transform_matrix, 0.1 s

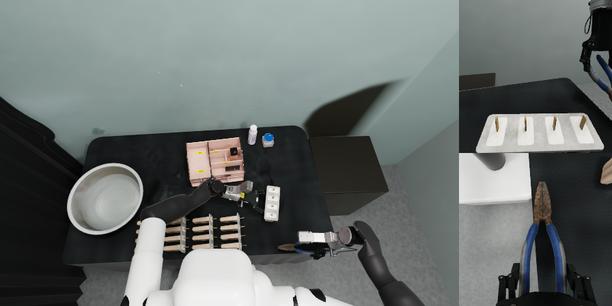R 194 -370 114, 0 28 -96, 100 -5 -1, 65. L 398 -196 74, -17 -92 -36, -98 18 0, 72. Camera 54 -21 1227, 47 -1 -88, -2 -100 0
right matrix: 0.052 0.999 0.004 0.194 0.957 -0.051 0.284 -0.370 0.284 -0.011 -0.959 0.114; gripper: 0.065
left matrix: -0.063 -0.983 -0.170 0.398 -0.353 0.182 -0.918 -0.196 0.933 0.002 -0.359 0.074; gripper: 0.072

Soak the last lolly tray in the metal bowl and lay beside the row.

right matrix: 0.052 0.999 0.003 0.194 0.958 -0.051 0.284 -0.370 0.283 -0.011 -0.959 0.114; gripper: 0.054
left matrix: -0.063 -0.984 -0.169 0.397 -0.357 0.180 -0.917 -0.202 0.932 0.003 -0.362 0.070
